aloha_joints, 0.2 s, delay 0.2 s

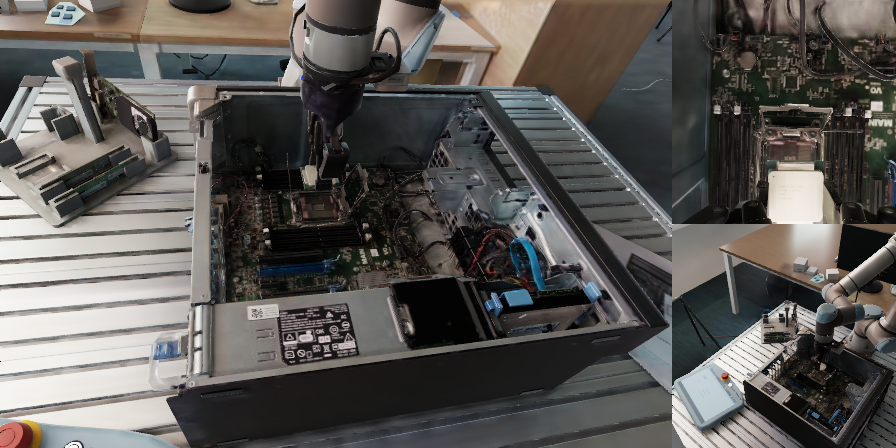R joints 58 -104 139 -124 -90 57, 337 -57 103, 0 1 -100, 100 1 0, 42. Camera 766 -171 493, -63 22 -75, 19 97 13
[1.005, -1.817, 2.422, -2.170, -1.577, 0.997, 0.48]

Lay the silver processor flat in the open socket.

[1.012, -1.677, 2.521, -2.409, -1.576, 1.016, 0.03]
